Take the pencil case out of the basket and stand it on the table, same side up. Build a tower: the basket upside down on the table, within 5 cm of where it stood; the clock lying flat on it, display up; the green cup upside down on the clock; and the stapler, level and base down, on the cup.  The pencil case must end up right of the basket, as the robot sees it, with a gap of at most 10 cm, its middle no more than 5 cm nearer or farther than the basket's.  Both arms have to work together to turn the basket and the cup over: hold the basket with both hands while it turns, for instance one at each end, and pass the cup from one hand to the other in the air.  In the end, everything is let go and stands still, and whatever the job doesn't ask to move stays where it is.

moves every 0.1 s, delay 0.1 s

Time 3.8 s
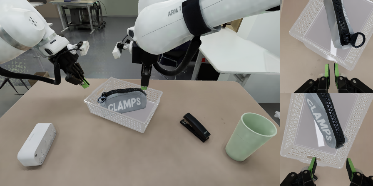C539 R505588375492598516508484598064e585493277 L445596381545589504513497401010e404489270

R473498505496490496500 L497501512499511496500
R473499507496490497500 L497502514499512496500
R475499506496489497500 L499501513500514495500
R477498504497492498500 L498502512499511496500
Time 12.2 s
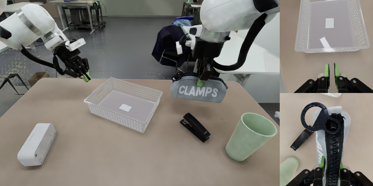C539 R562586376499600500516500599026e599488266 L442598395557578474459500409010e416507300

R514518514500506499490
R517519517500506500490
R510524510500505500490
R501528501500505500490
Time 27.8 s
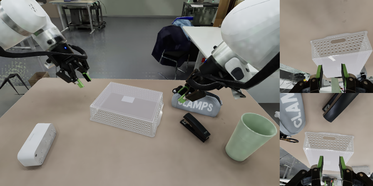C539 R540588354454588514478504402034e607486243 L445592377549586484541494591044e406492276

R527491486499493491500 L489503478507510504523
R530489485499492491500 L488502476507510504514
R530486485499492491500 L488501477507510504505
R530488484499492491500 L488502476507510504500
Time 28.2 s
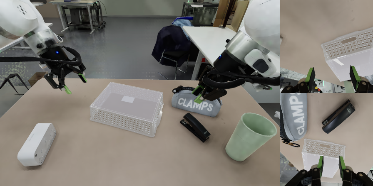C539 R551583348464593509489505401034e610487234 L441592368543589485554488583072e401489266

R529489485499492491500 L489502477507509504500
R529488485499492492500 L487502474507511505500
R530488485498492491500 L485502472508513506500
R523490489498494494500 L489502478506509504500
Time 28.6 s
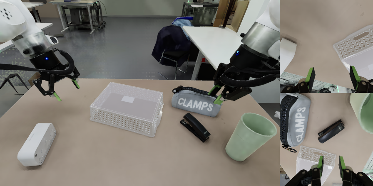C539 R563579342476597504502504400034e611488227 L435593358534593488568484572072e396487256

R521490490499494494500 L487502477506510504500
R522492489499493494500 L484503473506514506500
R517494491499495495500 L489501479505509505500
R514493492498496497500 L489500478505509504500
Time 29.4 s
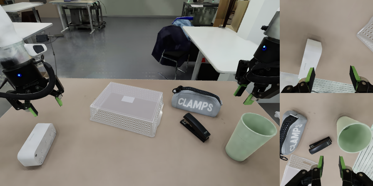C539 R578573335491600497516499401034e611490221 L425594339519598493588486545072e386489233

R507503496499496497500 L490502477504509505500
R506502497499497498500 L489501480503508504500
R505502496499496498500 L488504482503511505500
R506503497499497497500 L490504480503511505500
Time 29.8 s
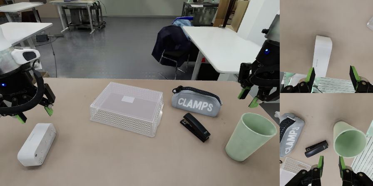C539 R581574333496600495521496402034e611490220 L421594330511599496595491530072e383492223

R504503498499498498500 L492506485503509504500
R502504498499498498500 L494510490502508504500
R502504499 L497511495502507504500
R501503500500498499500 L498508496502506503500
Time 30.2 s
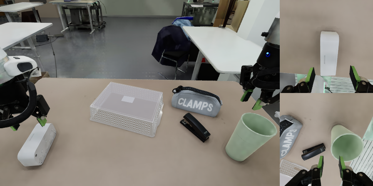C539 R583576332499600494524494403034e611490220 L418597324505600498599496517072e381495216

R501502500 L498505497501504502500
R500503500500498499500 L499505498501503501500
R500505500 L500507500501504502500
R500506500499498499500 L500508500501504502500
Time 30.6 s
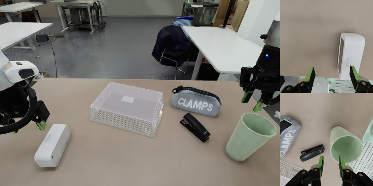C539 R584577332501600494526494404034e611490221 L417600323502600499599498511072e381496216

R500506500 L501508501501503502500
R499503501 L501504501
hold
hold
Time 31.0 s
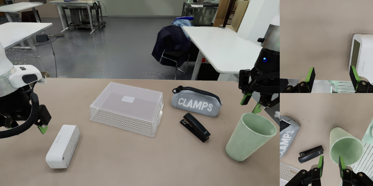C539 R584578332502600493527492404034e611490222 L417602323500600500600500507072e381495217

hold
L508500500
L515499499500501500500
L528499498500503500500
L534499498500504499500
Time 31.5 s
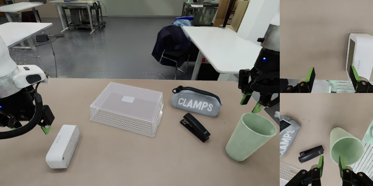C539 R584578332502600493527493404034e611490222 L421602323499600500600501506072e381495218

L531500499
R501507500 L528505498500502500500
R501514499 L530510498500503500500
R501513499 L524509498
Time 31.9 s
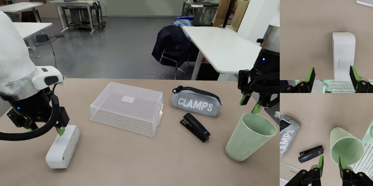C539 R584580332502600493527492404034e611490222 L433602322500600500600500501072e382493222

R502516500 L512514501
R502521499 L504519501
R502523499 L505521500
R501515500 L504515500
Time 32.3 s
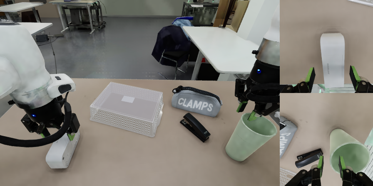C539 R584587331502600493527492404034e610489223 L439609321500600500600500500072e385490228

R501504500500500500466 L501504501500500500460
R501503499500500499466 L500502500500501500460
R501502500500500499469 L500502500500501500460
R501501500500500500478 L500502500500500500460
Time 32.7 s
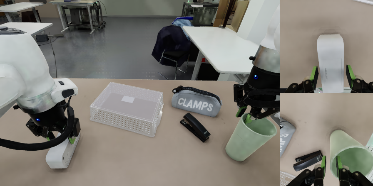C539 R584590331502600493527492404018e610489224 L439611321500600500600500499054e387490230

R502500500500500500486 L500501500500500500460
R501500500500500500495 L500501500500500500460
R500493500 L500494500500499500460
R500486500500499501500 L500487500499499500460
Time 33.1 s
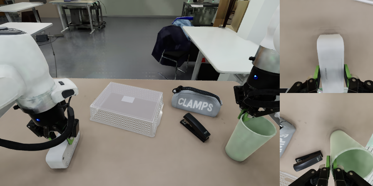C539 R584590331502600493528492404005e610489224 L439611321500600500600500500048e386490230

R497474501500497505496 L500473500499495498490
R495467501500495508496 L501465500498491497490
R492465503500492512496 L500464499497487495490
R490467503500490514496 L501467499495485495490
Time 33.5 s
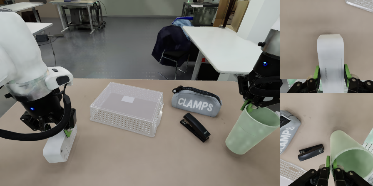C539 R583580332495600493534495406005e612490222 L439601322503600499599497510048e384491225

R490470504501490515496 L501470500495485495490
R491471504501491513496 L501470500495486495490
R492478502501494510496 L501477500497490496490
R495485501500496507496 L500484500498493498490
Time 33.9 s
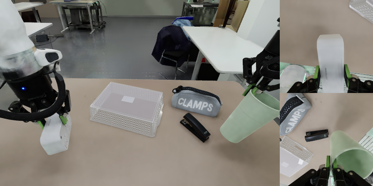C539 R579568334477597493546504411005e616490222 L440589322511599494595491530048e383493221

R498494500500498503496 L501494499499496499490
R499498500 L501497499
hold
hold
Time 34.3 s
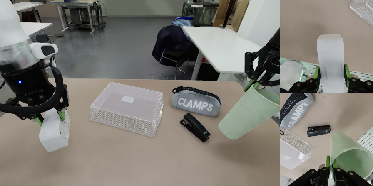C539 R578565335473596492548506412005e617490222 L440586322513599493593490535048e382493220

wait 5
L502498502499498499490
L504497504498495499490
L508493509496490498490
L512491513494486497490
R497498501501498502496 L515488515493484496490
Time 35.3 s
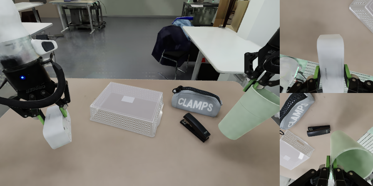C539 R578565335473596492548506412005e617490222 L442584324516598491588489545048e384492222

R494497503501497505496 L514488515492483496490
R486495507502494510496 L515489515492483496490
R482494510503492512496 L514490516492484496490
R478493514504491514496 L516493516491484496490
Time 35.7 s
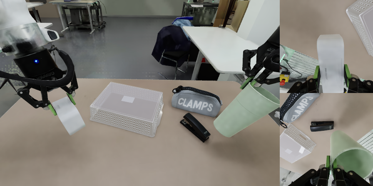C539 R574563336465593493552513416005e618490224 L448580330525596486574490567048e388489230

R477492514504491515496 L516494516491483496490
R476491514505491517496 L516497517491484497490
R476491514506491517496 L516498517490484498490
R476491515507491516496 L516499518489484498490
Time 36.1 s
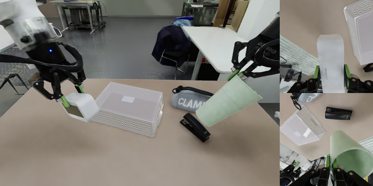C539 R565560341446584493558531425005e621489229 L454578336534592481555496583048e392487238

R477492515507492516496 L517499518489484497490
R476491515507492516496 L517498518490485497490
R476491514508492516496 L516499517489485498490
R476490515508493516496 L516499518488485499490
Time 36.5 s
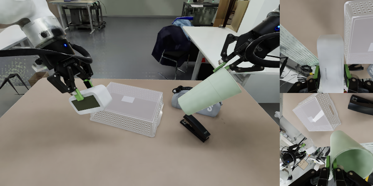C539 R555556347429570493557552437005e623488235 L461577342543587477534508594048e397486248

R476491515509494516496 L516499518488485499490
R477492515510494516496 L516498518488486498490
R477491515510495516496 L516498517487486498490
R477490516510496516496 L516500517487486499490
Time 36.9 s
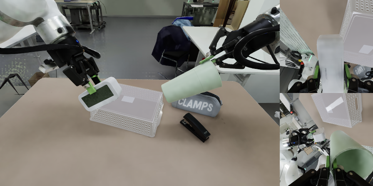C539 R545552352416553494549572450004e623487242 L468577349551581472514524596048e401487257

R477491516510496516496 L517500518487486500490
R476491515510496516496 L517499517486487500490
R477491515511497516496 L516498517486487499490
R478490515511498516496 L516500518486487500490
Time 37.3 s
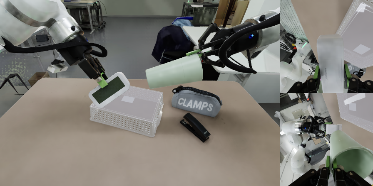C539 R536548357406534495533587464004e620487250 L474576356558575468495543590048e405489267

R478490514511498516496 L516501517486487500490
R480491514510499514496 L516504517485488500490
R482493514510500513496 L515506518485488500490
R485493511508500511496 L514509517484489500490
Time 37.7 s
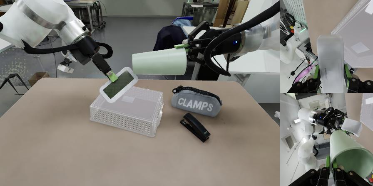C539 R527544362401514496515597479004e614486258 L481577362565567465479560577048e409492276

R487494510507500510496 L515509516484489501490
R489496509506501508496 L514511515484490501490
R490496508505501507496 L514511515484490501490
R493496506505501506496 L511513511484490501490
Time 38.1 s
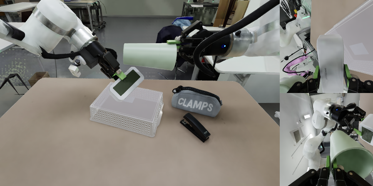C539 R521542365400502497502599488004e609487263 L487581368570559461468576557048e413497285

R494496506504501505496 L507517509484490501490
R493497506504501505496 L503519504484491501490
R493497506504501505496 L501520502484492501490
R494498506503500505496 L501516502488494501490
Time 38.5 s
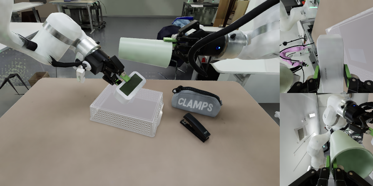C539 R518541367400495498495600494004e606487266 L489587371576550458461586533048e415501292

R494498506503501505496 L501511502492496501490
R494497505504501505496 L501507501497498501490
R494497505504501504496 L500508500
R497499504502500503496 L500510500
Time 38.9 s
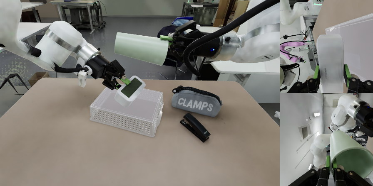C539 R516540368401488498488599499004e603488268 L489591371577547458459588523048e416503295

R499499504 L501510500
R501500502 L501507501
R501499501 L500505501
L500502500499500500516
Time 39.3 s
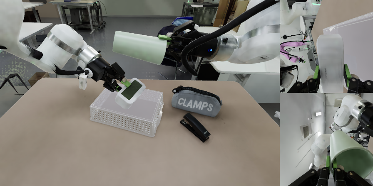C539 R515539369401487498487599499004e601488270 L489594371577547458459588523048e416504296

L501500500499500500516
L501499500499500501516
L500500500500500501510
L496501502
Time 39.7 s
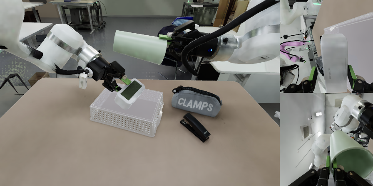C539 R515539369401487498487599500004e601488270 L490593371578546458459589523063e416504296

L492502503
L485503507
L481503509
L482501510501500499519
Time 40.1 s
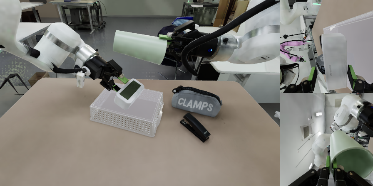C539 R515539369401486498486599500004e601488270 L486592373578547458459588523064e415504297

L486499508503500498519
L485492508506498495516
L483487507508497493507
L483488505506497494500
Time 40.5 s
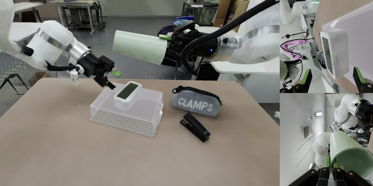C539 R515539369401486498486599500004e601488270 L480589377581545462464589529083e412504297

L491491500504499496500
L499491498504499497500
L499491498504498497500
L497493497503498498500
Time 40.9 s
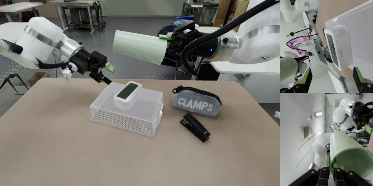C539 R515539369401486498486599500004e601488270 L476584378585541468470589535083e410501294

L497496498502499499500
L498497499502499499500
L498496499502499499500
L498496499502499499500
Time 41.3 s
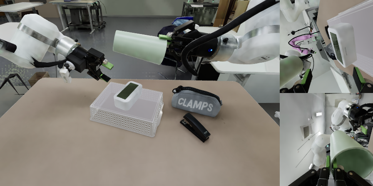C539 R515539369401486498486599500004e601488270 L475580377587540470472588538083e408499290

L498498499501499499500
hold
L499503499
L500503500
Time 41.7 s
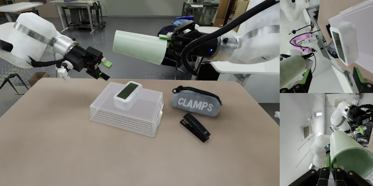C539 R515539369401486498486599500004e601488270 L475579377588539472473588539083e408498289

L500503500
L500502500
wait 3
L499486497505499497500
L498471494509497493500
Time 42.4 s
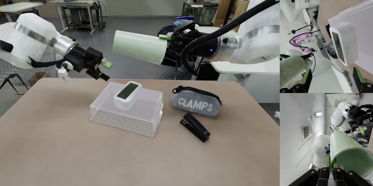C539 R515539369401486498486599500004e601488270 L475579377588539472474588540083e407497288

L497468492509496493500
L497471490509496494500
L499471493510496493500
L499472492508496494500
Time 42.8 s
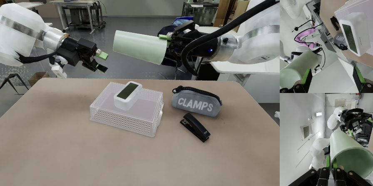C539 R515539369401486498486599500004e601488270 L474566375592534481480584550083e405492278

L498472491509496495500
L498471492510496494500
L499472493509496494500
L498477492507496496500
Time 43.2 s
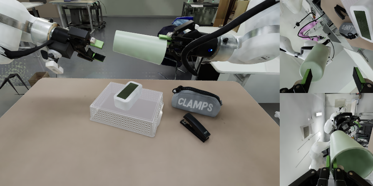C539 R515539369401486498486599500004e601488270 L473554372596528491483578560083e402489268

L499482495506497497500
L500483495506497497500
L500486496505498497500
L500490497503498498500
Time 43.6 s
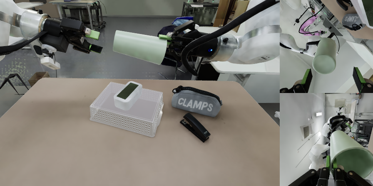C539 R515539369401486498486599500004e601488270 L473546370597524497484573566083e400487260

L500493497502499499500
L500493498502498499500
L500494497503498498500
L500493497503499498500
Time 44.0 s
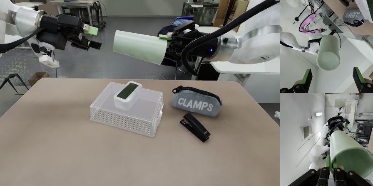C539 R515539369401486498486599500004e601488270 L472543369597522500484571569083e399487257

L500493497502499499500
L500494498
L500497499
hold
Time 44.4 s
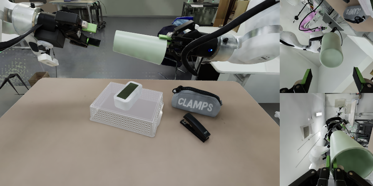C539 R515539369401486498486599500004e601488270 L472540369598521501484570570083e398487255

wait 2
L507501499
L513503499
L525506500501501500500
L532508501
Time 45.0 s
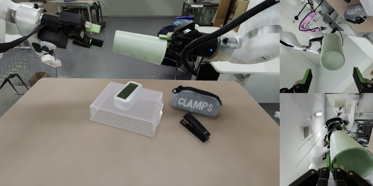C539 R515539369401486498486599500004e601488270 L476541368598521501484569570083e399487255

L523505502
L518503502
L517502501
L519504500
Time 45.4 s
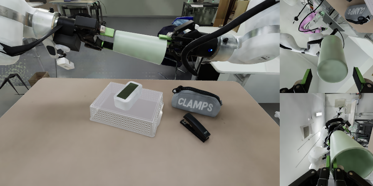C539 R515539369401486498486599500004e601488270 L485543368598521500485569571083e401487257

L514503502
L503500501500500499460
L501500500500501500460
L501501500500501500460
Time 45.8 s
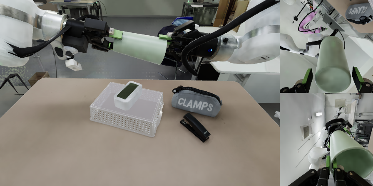C539 R515539369401486498486599500004e601488270 L490544369598521500485569571075e402487258

L501500500500500500460
L501499500500500500460
L501499500500500500460
R501501500500500500524 L501499500500500500460
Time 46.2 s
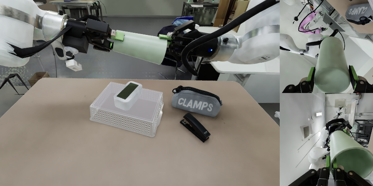C539 R515539369401486498486599500004e601488270 L490544369598521500485569571068e402487259

R502501500500500500524
R507502500501501497540
R512502501503501494540
R522502500505502489538
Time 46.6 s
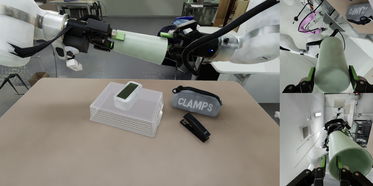C539 R517540369401489499489599501026e603488268 L491544369598521500485569571068e402487259

R529504499507502486529
R531509497507502483521 L499501500501500502490
R528513494507502483513 L499501500503501504490
R521522491508501482500 L500502500506502510490
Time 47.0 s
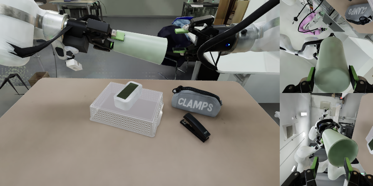C539 R528542369400509502509599511058e611487261 L490544369597523500484568571068e402487258

R517526487508501482500 L501503500507502514490
R515529486508500482500 L501504501508503516490
R515529485508500482500 L501505500508504516490
R515529485507499482500 L500506501508504517490
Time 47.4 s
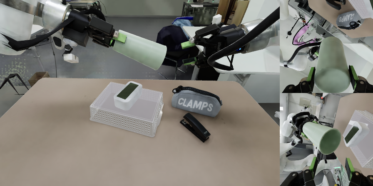C539 R535553365406534505534591523060e618486253 L490545369591541500475556579068e402487256

R515529485507499482500 L501505501508504517490
R516529485507499481500 L501504501507505517490
R516529486506499481500 L499505501507505516490
R516529485506498482500 L499505503507506517490
